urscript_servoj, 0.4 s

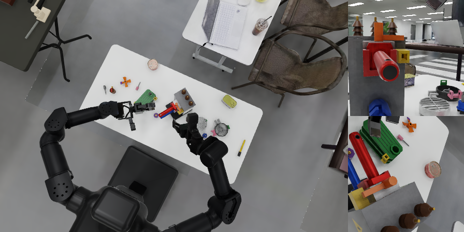R joints -63 -44 53 -99 -109 63 -27, 512 -69 306, 38 55 -74, 58 -77 -26, 69. L joints -65 55 -100 -89 -23 -12 24, 525 108 208, 58 -80 -14, -11 10 -99, 79. Camera 423 -72 1383, 9 4 -100, 45 -89 0
servoj([-1.1045, -0.7598, 0.9301, -1.7261, -1.9071, 1.0940, -0.4703]) # right
rq_move(89) # right
servoj([-1.1262, 0.9629, -1.7508, -1.5503, -0.3984, -0.2145, 0.4166]) # left
rq_move(65) # left

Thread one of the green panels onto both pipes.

servoj([-1.0220, 0.9650, -1.7153, -1.5730, -0.1814, -0.1652, 0.4776]) # left
rq_move(46) # left
